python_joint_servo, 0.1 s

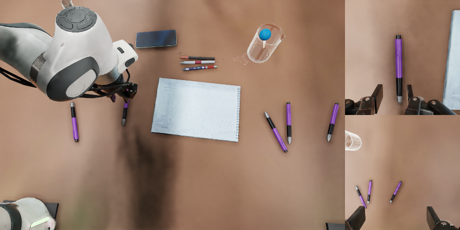R joints -5 0 9 -92 0 88 -2, 537 -491 450, -7 1 -100, 8 -100 -2, 88. L joints -17 6 -16 -144 4 149 -34, 391 277 85, -1 -1 -100, -2 -100 1, 38. Camera 111 90 748, 33 2 -94, 6 -100 0
right.servo_j([-0.095, 0.006, 0.157, -1.600, 0.006, 1.533, -0.042])
right.gripper.move(0.088)
left.servo_j([-0.296, 0.111, -0.279, -2.511, 0.066, 2.609, -0.598])
left.gripper.move(0.038)

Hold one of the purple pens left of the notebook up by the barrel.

left.servo_j([-0.302, 0.126, -0.278, -2.512, 0.083, 2.627, -0.618])
